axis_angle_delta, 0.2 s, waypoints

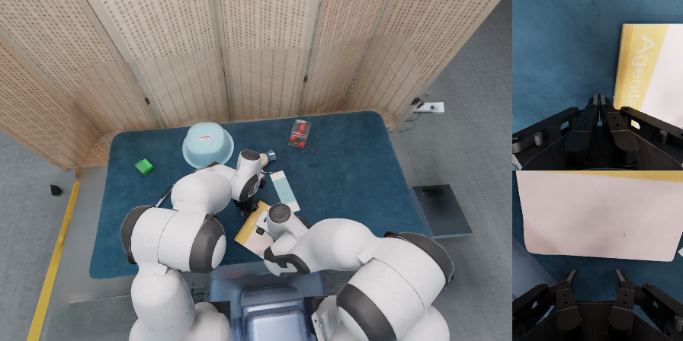R 284 -64 33, -7 -10 -99, 85 -53 -1, 48. L 414 85 33, -34 12 -93, -56 -82 10, 1. Camera 76 56 1165, 42 -3 -91, -5 -100 1

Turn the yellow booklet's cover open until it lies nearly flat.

right position: 0.0 0.2 -0.6; rotation: -0.30 -0.10 0.95 1.0; gripper: 4.8
left rotation: -0.88 -0.01 -0.47 0.1; gripper: 0.0
